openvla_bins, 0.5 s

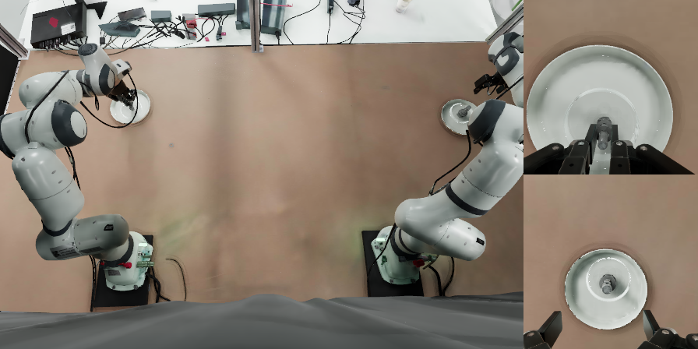R 919 -338 1301, 1 33 94, 100 -3 0, 87. L -605 -326 1440, 2 33 94, 100 -3 -1, 19. Camera 1309, -1 -33 -95

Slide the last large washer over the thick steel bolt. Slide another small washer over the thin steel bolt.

128 128 128 128 128 128 254 128 130 134 128 128 128 94
